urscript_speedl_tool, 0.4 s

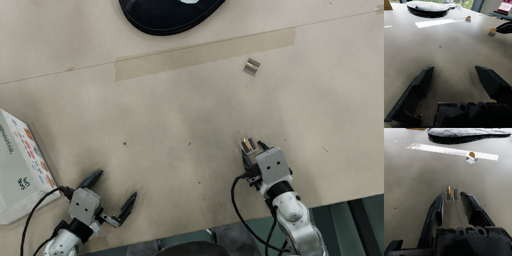R 122 975 151, -38 48 79, 90 0 44, 33. L -154 993 82, 52 36 77, 85 -14 -51, 82. Camera 1008, 0 98 20, 100 0 0

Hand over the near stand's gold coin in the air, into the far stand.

speedl(in_tool([-0.003, -0.001, 0.023, 0.00, 0.00, 0.00]), a=5) # right
rq_move(154) # right
speedl(in_tool([0.000, 0.000, 0.000, 0.00, 0.00, 0.00]), a=5) # left
rq_move(0) # left
